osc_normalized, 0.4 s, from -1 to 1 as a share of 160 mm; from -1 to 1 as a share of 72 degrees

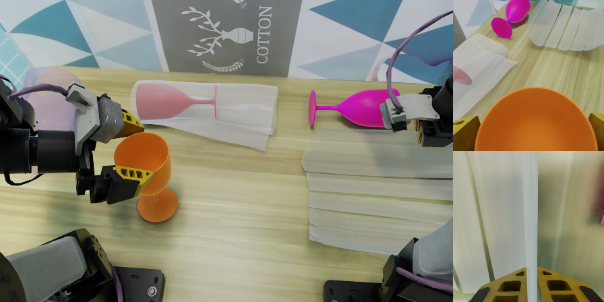R 286 -329 69, 0 1 -100, 100 2 0, 4. L 168 158 175, 33 -83 -45, -93 -36 -2, 82. Camera -84 -5 568, 55 7 -83, 7 -100 -4

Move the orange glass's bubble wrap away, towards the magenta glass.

[0.000, 0.000, 0.000, 0.000, 0.000, 0.000, 1.00, 0.001, -0.002, -0.001, -0.001, 0.005, 0.000, -0.45]
